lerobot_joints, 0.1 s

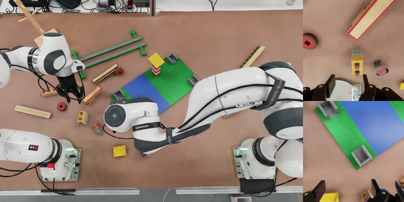R joints 56 29 30 -99 -28 122 96, 118 130 159, 16 -3 -99, 8 -100 5, 87. L joints -8 -13 -10 -153 -7 112 -7, 253 429 147, -47 4 -88, -7 -100 0, 53. Camera -87 15 1036, 35 1 -94, -1 -100 -1
{"right_j1.pos": 56.4, "right_j2.pos": 28.7, "right_j3.pos": 30.0, "right_j4.pos": -99.2, "right_j5.pos": -27.6, "right_j6.pos": 122.4, "right_j7.pos": 95.7, "right_grip.pos": 99, "left_j1.pos": -7.9, "left_j2.pos": -12.7, "left_j3.pos": -9.6, "left_j4.pos": -152.8, "left_j5.pos": -6.9, "left_j6.pos": 112.2, "left_j7.pos": -7.4, "left_grip.pos": 61}

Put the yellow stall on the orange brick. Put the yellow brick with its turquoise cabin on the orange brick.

{"right_j1.pos": 61.3, "right_j2.pos": 32.6, "right_j3.pos": 28.7, "right_j4.pos": -95.5, "right_j5.pos": -31.3, "right_j6.pos": 122.8, "right_j7.pos": 100.7, "right_grip.pos": 100, "left_j1.pos": -8.6, "left_j2.pos": -11.4, "left_j3.pos": -10.2, "left_j4.pos": -154.6, "left_j5.pos": -8.5, "left_j6.pos": 114.9, "left_j7.pos": -8.2, "left_grip.pos": 62}
